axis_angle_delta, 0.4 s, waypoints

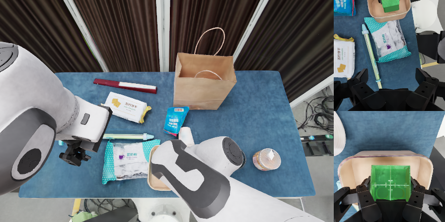R 318 42 73, -13 46 -88, -99 -15 6, 59. L 326 250 295, -3 0 -100, -100 1 3, 85. Camera 248 25 776, 39 8 -92, 20 -98 0

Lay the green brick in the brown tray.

right position: 0.6 0.2 -1.2; rotation: -0.68 -0.68 -0.29 0.8; gripper: 2.0
